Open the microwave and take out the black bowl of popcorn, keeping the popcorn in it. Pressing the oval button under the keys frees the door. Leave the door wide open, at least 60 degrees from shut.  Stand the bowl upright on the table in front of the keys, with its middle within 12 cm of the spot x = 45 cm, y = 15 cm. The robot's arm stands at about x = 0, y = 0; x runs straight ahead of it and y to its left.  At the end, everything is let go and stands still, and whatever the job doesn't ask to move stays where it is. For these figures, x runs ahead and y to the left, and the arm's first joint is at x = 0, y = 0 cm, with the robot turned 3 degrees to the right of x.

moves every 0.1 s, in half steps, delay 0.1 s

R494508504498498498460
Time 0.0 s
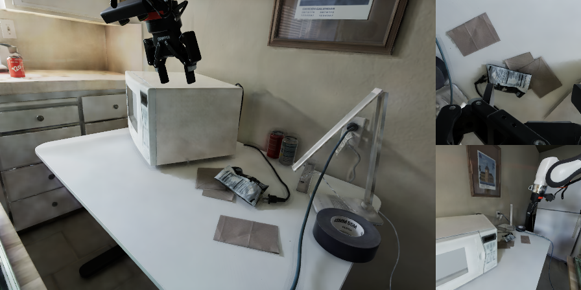C521 R476521398526596510423514562088e375438308

R487514509496496496460
R468536524489492489460
R453554537483486483460
R436574553476482476460
R424588559474480472460
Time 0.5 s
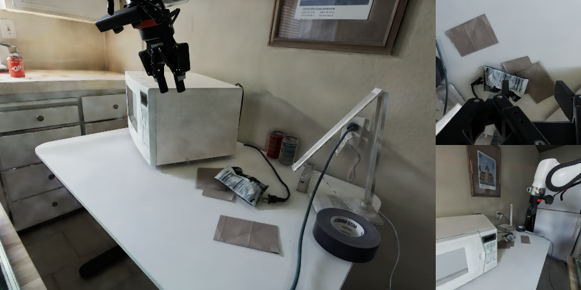C521 R471526401529596505420521557051e375438310

R420594566472478470460
R418596566472478468463
R421596568474476470472
R425596569476476470482
R429596573480476471491
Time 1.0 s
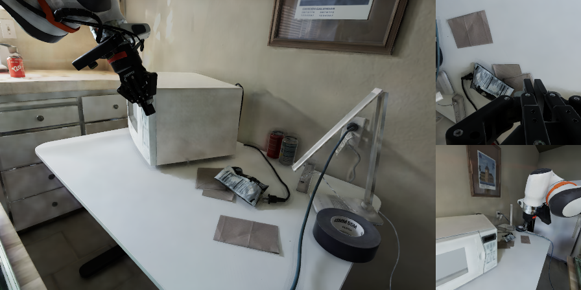C521 R454544412547588493420546538004e376437320

R433598577482476473500
R438600587488474477500
R442600594492474478500
R449602602499472482500
R451604606505472486500
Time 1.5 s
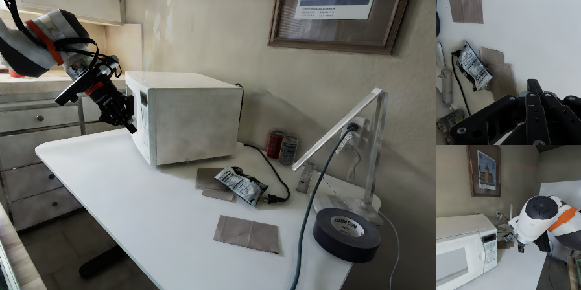C521 R440562425564577495425564516000e385436337

R456608611513470489500
R458610615519468491500
R462608617526466494500
R464606617530464496500
R470600610532464498500
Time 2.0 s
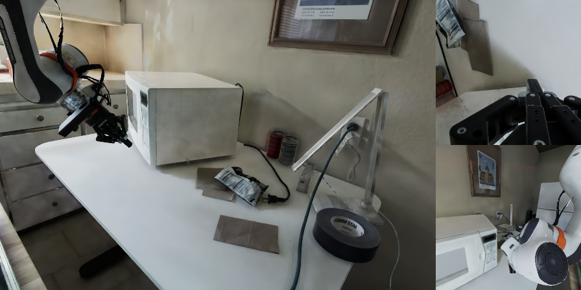C521 R431580442568571519428569505000e404443357

R475594604532466498500
R480578592528472498500
R482566579524476496500
R486546563518484497500
R492530551516488497500
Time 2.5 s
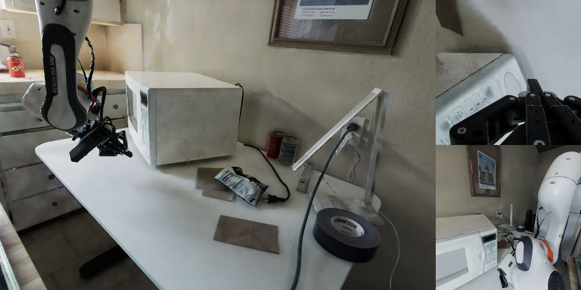C521 R426596457562565544427569501000e416454371

R497514536512494497500
R502504526508498497500
R503498520506500498500
R505494518506500496500
R505494516506500496500
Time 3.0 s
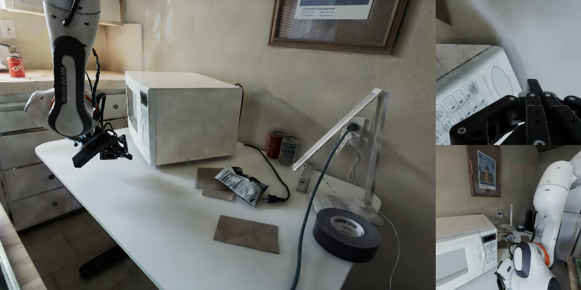C521 R425599461560564548427568501000e419458375

R505494514
R503496512
R501498508
R502500504
hold
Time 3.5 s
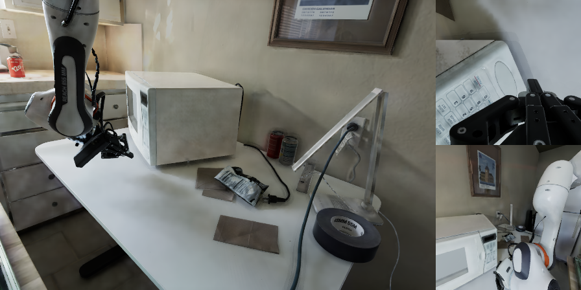C521 R425598462561561550428570502000e418458376

hold
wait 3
R504502502
R508504505
R513506509
R513508511
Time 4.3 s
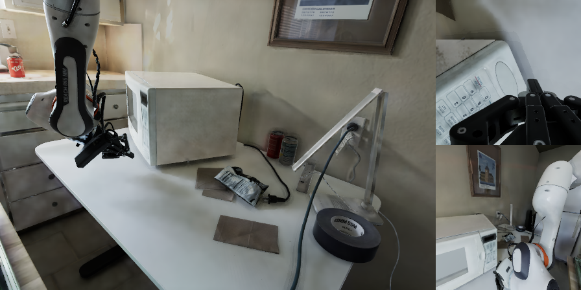C521 R426599463561561550429570502000e418458376

R513508511
R513510511
R513510513
R513508511
R513508511
